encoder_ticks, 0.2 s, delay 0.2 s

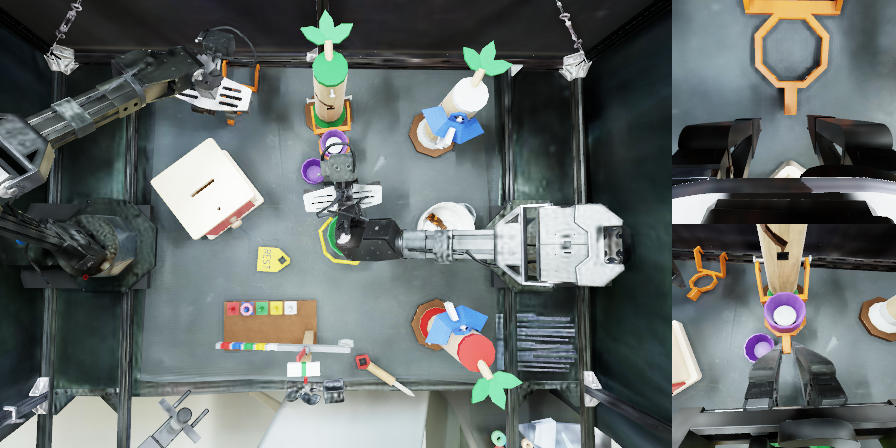R joints -1 25 12 122 -63 -63, 163 -30 69, 75 7 -66, 10 -99 1, 11. L joints 48 13 17 3 57 -33, 287 216 55, 5 1 -100, -20 -98 -1, 36. Camera 2 -3 852, 6 -3 -100, 0 -100 3
2035,2331,2185,3439,1330,1327,11,2599,2192,2244,2079,2693,1677,36

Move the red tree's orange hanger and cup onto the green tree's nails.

2037,2327,2180,3424,1321,1333,0,2599,2192,2244,2079,2693,1677,36
